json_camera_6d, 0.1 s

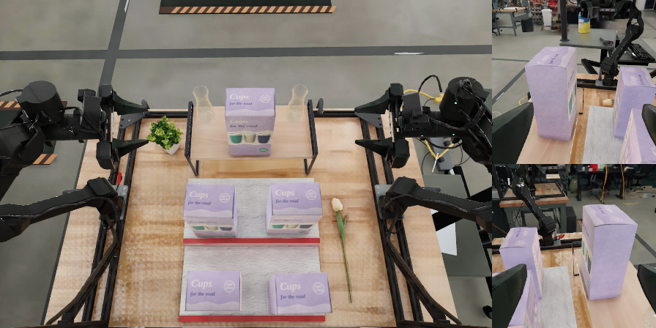R 255 -86 702, -97 -2 25, 13 -90 42, 81. L -232 -87 705, 97 -6 25, 16 90 -40, 81. Camera 1023, -1 -42 -91
{"right": {"position": [0.255, -0.086, 0.702], "rotation": [-0.220, -0.441, -0.870, 0.130, -0.897, 0.422], "gripper": 0.081}, "left": {"position": [-0.232, -0.087, 0.705], "rotation": [0.199, -0.429, -0.881, 0.156, 0.901, -0.404], "gripper": 0.081}}

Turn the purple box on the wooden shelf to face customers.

{"right": {"position": [0.257, -0.087, 0.700], "rotation": [-0.226, -0.448, -0.865, 0.135, -0.894, 0.428], "gripper": 0.081}, "left": {"position": [-0.235, -0.088, 0.702], "rotation": [0.197, -0.426, -0.883, 0.146, 0.904, -0.403], "gripper": 0.081}}
